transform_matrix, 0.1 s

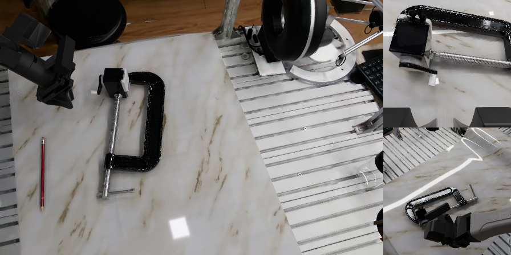R 340 216 42, 60 -20 -77, -17 -98 11, 24. Camera 482 -291 819, 17 42 -89, 96 -25 7
matrix: 0.778 -0.174 0.604 0.340 -0.067 -0.978 -0.196 0.216 0.625 0.113 -0.772 0.042; gripper: 0.024

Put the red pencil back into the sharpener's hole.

matrix: 0.726 0.062 0.685 0.341 0.056 -0.998 0.031 0.203 0.685 0.016 -0.728 0.063; gripper: 0.025
